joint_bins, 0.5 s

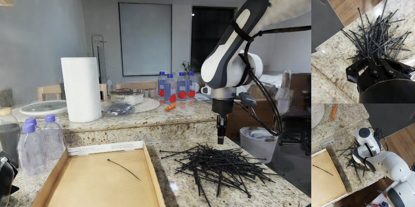R joints -6 2 -5 -139 -1 141 -55, 477 -95 85, -2 -1 -100, -71 70 1, 13. Camera 1 412 399, 87 -42 -25, -44 -90 -1

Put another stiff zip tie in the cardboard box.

128 128 127 127 126 129 129 38
